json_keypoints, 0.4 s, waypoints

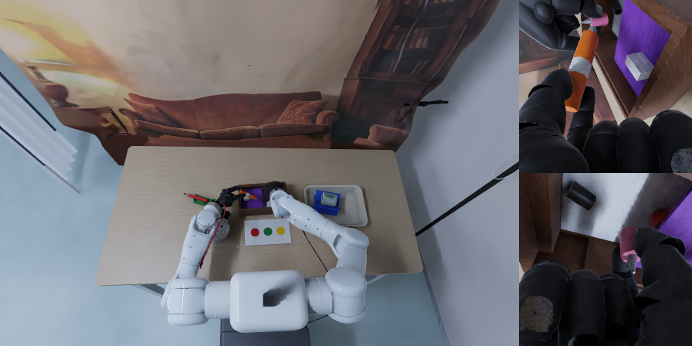R 527 -37 68, -2 52 -86, -96 22 16, 16, tips 12 -135 186, 8 -161 188, -5 -135 119, 4 -134 105, 26 -135 103. L 520 81 139, 23 -96 18, 83 10 -54, 16, tips 21 138 189, 21 166 184, -2 143 106, 14 142 90, 39 133 86. Camera -103 27 1410, 50 -2 -87, -4 -100 0
{"right": {"points": [529.5, -98.8, 170.9, 544.2, -41.0, 65.3, 509.2, -33.0, 71.0], "thumb": [11.7, -134.7, 186.1], "index": [7.9, -160.6, 187.9], "middle": [-5.5, -135.5, 118.8], "ring": [4.1, -134.5, 104.9], "little": [25.6, -135.2, 102.7]}, "left": {"points": [492.4, 196.1, 117.3, 535.2, 83.2, 129.6, 505.3, 79.7, 149.1], "thumb": [20.9, 137.6, 188.7], "index": [21.2, 165.5, 184.0], "middle": [-1.5, 142.6, 105.9], "ring": [14.1, 142.4, 90.0], "little": [39.4, 133.2, 85.9]}}

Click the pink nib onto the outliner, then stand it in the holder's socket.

{"right": {"points": [529.9, -101.1, 191.1, 537.8, -40.7, 87.3, 518.5, -36.3, 90.3], "index": [7.9, -160.7, 188.0], "middle": [-5.6, -135.5, 118.7]}, "left": {"points": [492.4, 196.0, 117.3, 529.2, 82.4, 133.5, 511.3, 80.3, 145.2], "thumb": [20.8, 137.6, 188.7], "index": [21.2, 165.7, 184.2]}}
